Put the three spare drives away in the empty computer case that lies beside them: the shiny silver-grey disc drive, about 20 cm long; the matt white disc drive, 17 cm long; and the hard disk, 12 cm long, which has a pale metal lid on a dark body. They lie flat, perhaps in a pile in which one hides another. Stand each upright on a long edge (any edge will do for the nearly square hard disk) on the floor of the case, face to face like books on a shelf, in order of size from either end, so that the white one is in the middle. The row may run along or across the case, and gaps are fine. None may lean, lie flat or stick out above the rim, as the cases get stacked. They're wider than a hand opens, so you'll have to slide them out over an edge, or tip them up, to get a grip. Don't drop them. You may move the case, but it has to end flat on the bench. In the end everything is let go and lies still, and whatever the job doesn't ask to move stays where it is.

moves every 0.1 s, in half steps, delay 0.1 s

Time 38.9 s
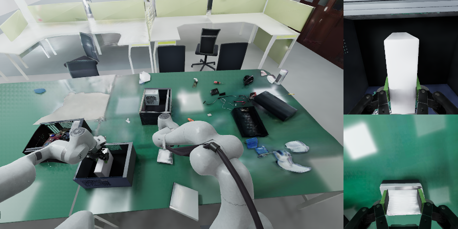C546 R483757403499600496598500481060e540631320 L378738368501600501600499502046e356621260

R499522544509506496500
R497522538507504497500
R496518530
R495510519
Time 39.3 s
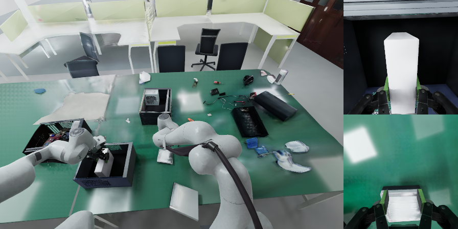C546 R483759407500600499598499480060e539632322 L378738368503600502600497502046e355622260

R498502510
R501494502
R503492497
R504492494
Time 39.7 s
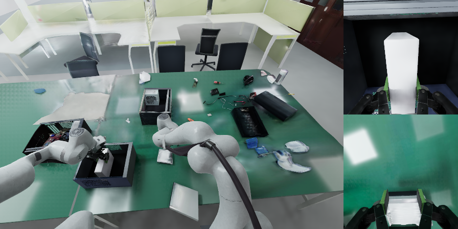C546 R482761410500600500598500479060e539635323 L378738368503600502600497502046e355622260

R503494492
R503494492
R503494492
R503494492
R506494493
R505496491
R505498491
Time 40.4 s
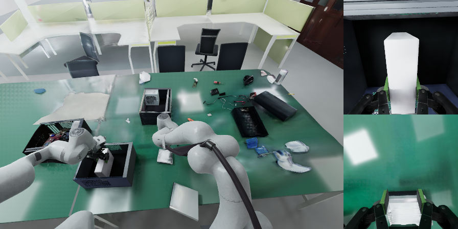C546 R482760410500600501598500479060e539634323 L378738368503600502600497502046e355622260

R505500491
R506500493
R505500496
hold
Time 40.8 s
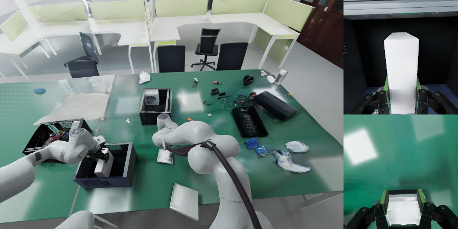C546 R483760409501600500598499479060e539634323 L378738368503600502600497502046e355622260

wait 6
L498504501
L498508501
L498514501
L500518500
L501522502
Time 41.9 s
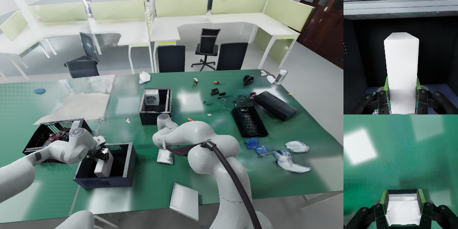C546 R483760409501600500598499479060e539634323 L378739368502600502600498502046e355622260

L502522504
L502516506
L503510507
L501506508
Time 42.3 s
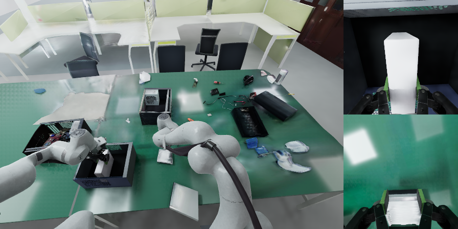C546 R483760409501600500598499479060e539634323 L378741367502600500600498502046e355622261

L501506508
L501506508
L501506506
L502504504
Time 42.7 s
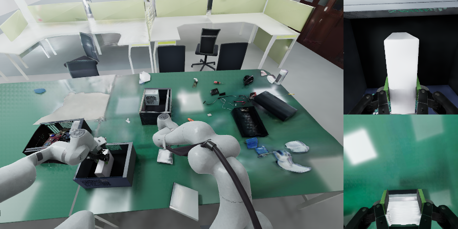C546 R483760409501600500598499479060e539634323 L378741367502600501600498502046e355622261

L501504502
L501504502
L501504502
L501504502
L501504502
L501504502
L502504504
L501504502
L501504502
L501504502500500500518
L501504502500500500518
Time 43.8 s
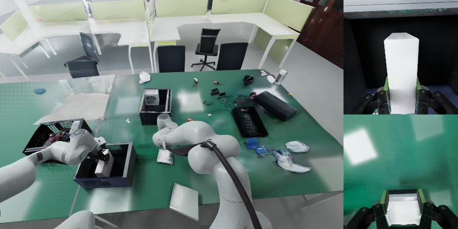C546 R483760409501600500598499479060e539634323 L378741367502600501600498502046e355622261

L501504502500500500518
L500504500500500500513
L498506494
L495504493
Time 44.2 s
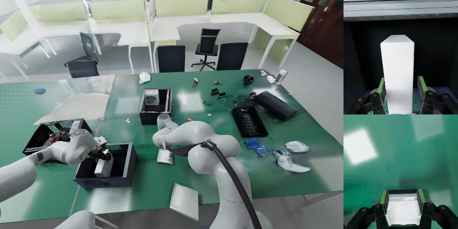C546 R483760409501600500598499479060e539634323 L379741369503600503600497502064e355622262

L495502493
L496502495
L496500495
L496500495
L498500496
L498498496
L498496496
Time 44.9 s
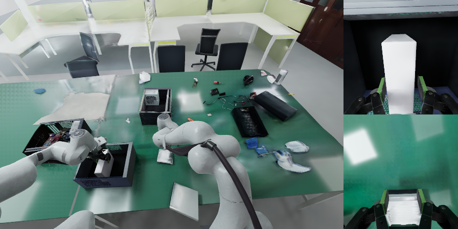C546 R483760409501600500598499479060e539634323 L378741368503600502600497502064e355622262

L498490496
L501486497
L501464497
L501442497
L501410497
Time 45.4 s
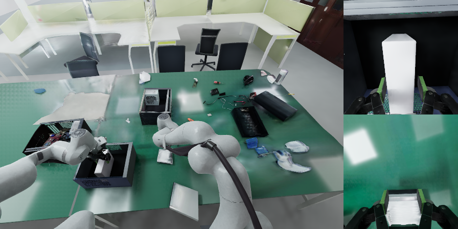C546 R483760409501600500598499479060e539634323 L378740368501600502600499502064e355622261

L503386497
L519366488499500494523
L535356480499502494523
L561384469500512496522
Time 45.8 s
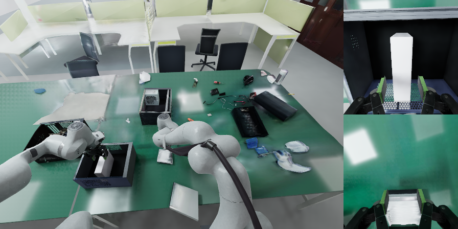C546 R483760409501600500598499479060e539634323 L378725368498600501600502504072e358619256

L579416461501522497510
L593446453499528498500
L577470456499522494500
L579484450500524496500
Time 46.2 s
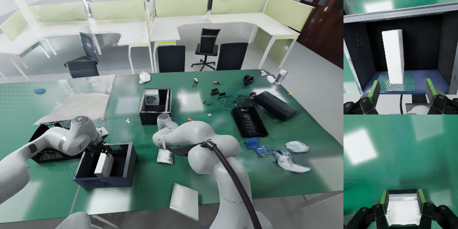C546 R483760409501600500598499479060e539634323 L387713365491600501599509495087e361617251

L580490448501526497500
L590490441503530501500
L571490452504524498500
L569490453505526502500
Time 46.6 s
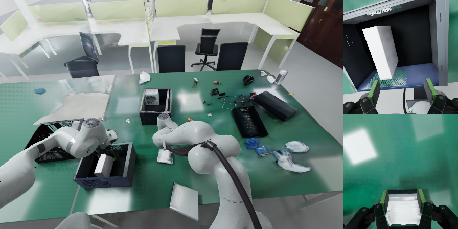C546 R483760409501600500598499479060e539634323 L398713360487599501598512483087e362616250

L569490453506528504500
L574488448507530506500
L583488446508534508500
L587488445508536509500
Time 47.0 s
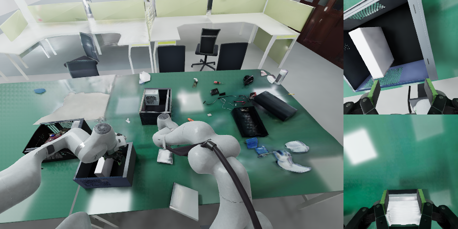C546 R483760409501600500598499479060e539634323 L408713354482598504593519470087e364615250

L581490450509534507500
L582492447510534509500
L582492447510536509500
L572492451509532507500
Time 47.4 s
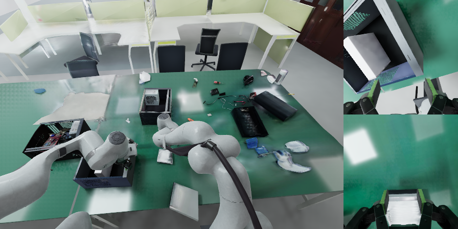C546 R483760409501600500598499479060e539634323 L421713348475596511585527454087e365615250

L574494448512532508500
L575496448514534507500
L566496452511530506500
L570498450514534507500
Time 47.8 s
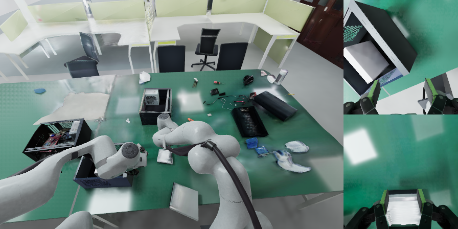C546 R483760409501600500598499479060e539634323 L432714342471594520574535442087e366614252

L572500451516536506500
L564502457515532504500
L570506454515534504500
L573510453515536504500
